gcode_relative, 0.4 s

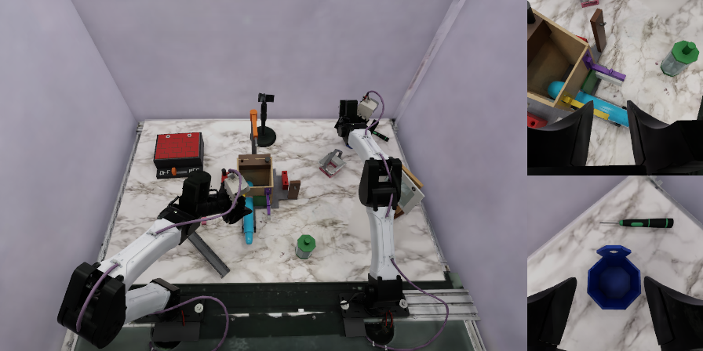R 648 -362 79, 65 -57 -50, -66 -75 -1, 86. L 265 78 166, 40 -83 -39, -90 -43 0, 41. Camera -158 45 954, 56 -2 -83, -2 -100 2

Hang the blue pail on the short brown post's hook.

T1 G91 G1 X-0.1 Y-2.3 Z-24.9 A-0.3 B0.4 C-0.2 S87.1
T2 G91 G1 X-0.1 Y-0.2 Z0.2 A-0.2 B0.1 C0.1 S41.9
